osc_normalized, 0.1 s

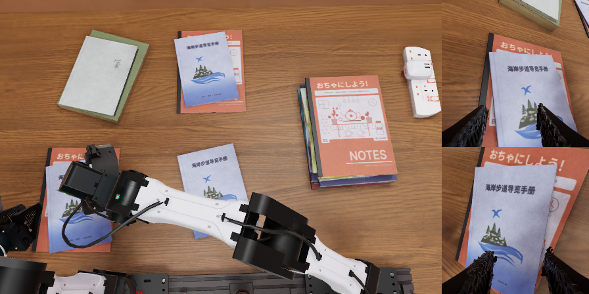R 210 302 88, 23 50 -83, 30 -85 -43, 40. L 174 447 93, 77 -25 -59, -3 -93 36, 42. Camera 32 35 897, 32 -1 -95, -3 -100 0

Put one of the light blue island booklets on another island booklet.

[0.000, 0.000, 0.000, 0.000, 0.000, 0.000, 0.10, 0.000, 0.000, 0.003, 0.000, 0.000, 0.000, 0.08]
